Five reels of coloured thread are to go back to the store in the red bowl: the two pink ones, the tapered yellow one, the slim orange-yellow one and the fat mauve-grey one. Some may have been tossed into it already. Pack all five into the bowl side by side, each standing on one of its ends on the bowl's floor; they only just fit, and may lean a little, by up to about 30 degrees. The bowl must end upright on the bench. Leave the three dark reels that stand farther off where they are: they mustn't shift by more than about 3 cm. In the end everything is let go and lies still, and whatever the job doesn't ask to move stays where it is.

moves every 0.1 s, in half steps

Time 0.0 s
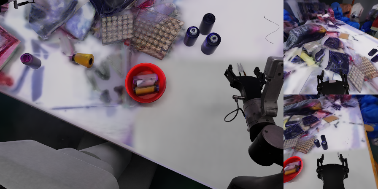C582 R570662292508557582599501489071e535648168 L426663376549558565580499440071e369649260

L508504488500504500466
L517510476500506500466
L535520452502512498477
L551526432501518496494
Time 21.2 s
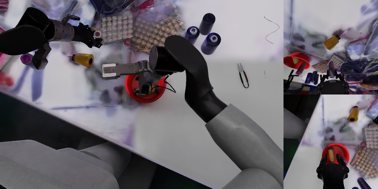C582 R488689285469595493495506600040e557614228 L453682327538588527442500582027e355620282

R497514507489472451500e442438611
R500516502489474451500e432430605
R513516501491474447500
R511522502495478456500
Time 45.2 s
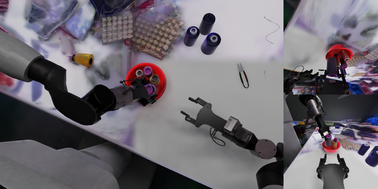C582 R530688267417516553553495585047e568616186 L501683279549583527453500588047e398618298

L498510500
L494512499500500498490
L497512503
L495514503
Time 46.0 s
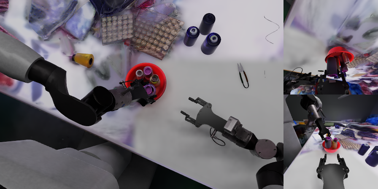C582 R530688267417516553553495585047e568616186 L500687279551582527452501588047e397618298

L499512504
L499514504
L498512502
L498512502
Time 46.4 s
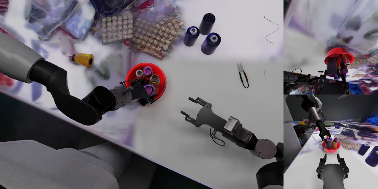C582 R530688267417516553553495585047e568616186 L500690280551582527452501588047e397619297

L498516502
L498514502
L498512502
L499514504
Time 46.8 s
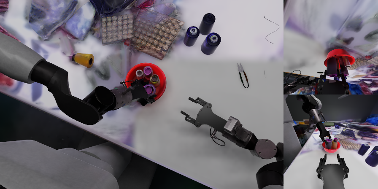C582 R530688267417516553553495585047e568616186 L500692280551582527452501588047e397620297

L498512502
L498512502
L501514504
L500514502
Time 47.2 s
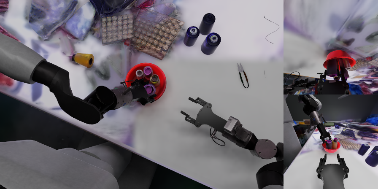C582 R530688267417516553553495585047e568616186 L500695281551582527452501588047e397620297

L500512502
L500514502
L500512502
L500510500
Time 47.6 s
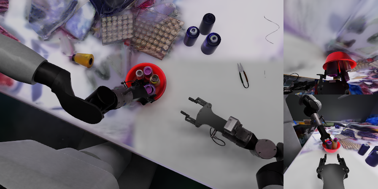C582 R530688267417516553553495585047e568616186 L500697281550582527452501588047e397621296

L500510500
L500510498
L500510498
L500500500
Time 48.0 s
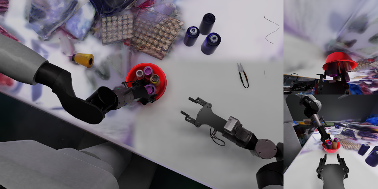C582 R530688267417516553553495585047e568616186 L501698281551582527452501588047e397622296

L500500500
hold
hold
hold
hold
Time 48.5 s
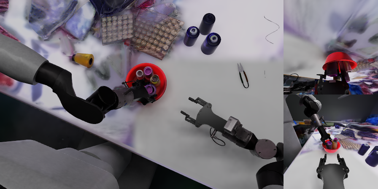C582 R530688267417516553553495585047e568616186 L501698281551582527452501588047e398621296

L500500500502500500514
L500500500502500500508
L500502500500500498505
hold
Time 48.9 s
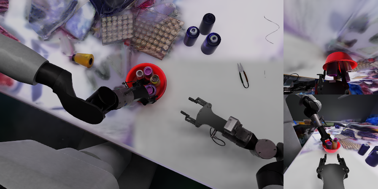C582 R530688267417516553553495585047e568616186 L501698281551582527452501588055e398621296

hold
hold
L494476499
L489450496
L486444503498492498500
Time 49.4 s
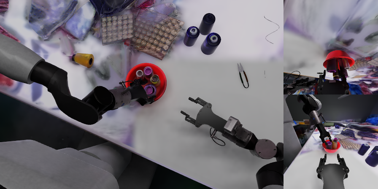C582 R530688267417516553553495585047e568616186 L499692281550582527451501587055e395620297

L481450508494484499500
L470466515487472499500
L464476522483462496500
L453492529479454496516
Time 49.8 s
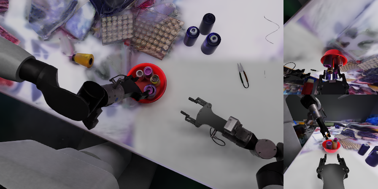C582 R530688267417516553553495585047e568616186 L492686284545585529433510573057e390619297

L449498531479448496516
L447502532479446498510e471494498
L449504531477448499500e474486502
L451502537482448500500
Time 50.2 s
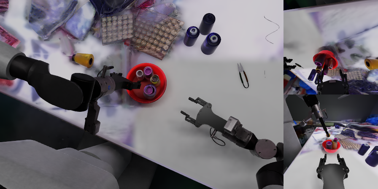C582 R530688267417516553553495585047e568616186 L481687290533589531410520539070e383619296

L451504537482446500500
L451508531479446498500
L448508536481446498500e477478505
L448508536482446500500e479470509
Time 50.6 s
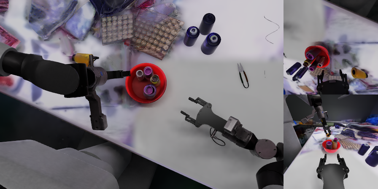C582 R530688267417516553553495585047e568616186 L470689296522594527403524497070e378619295

L450504543484446501500
L451508537482444502500
L450510533482444502500e480484500
L450508533484446499500e478476503
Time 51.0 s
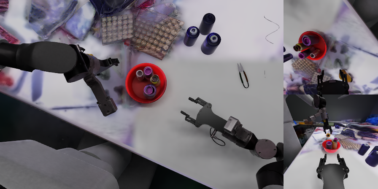C582 R530688267417516553553495585047e568616186 L459691302511597520412519456070e374617294

L450504542488446501500
L449506538484444501500
L450508533482444502500
L448510534484444501500e477482497
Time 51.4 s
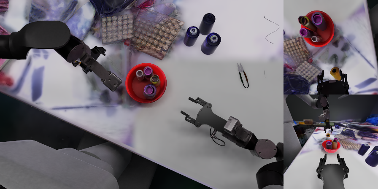C582 R530688267417516553553495585047e568616186 L449693308504599509438510422070e369615293

L449510531484444501500e477478499
L453504537490452502500
L462504531492458500500
L472504520492470500500
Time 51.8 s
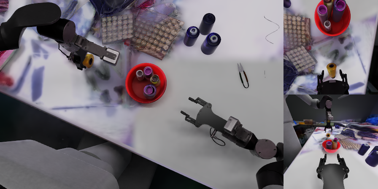C582 R530688267417516553553495585047e568616186 L441694313501600501466501406070e365613292

L481504514494480501500e493482504
L491502508498490500500e497480507
L494498511
L499498504
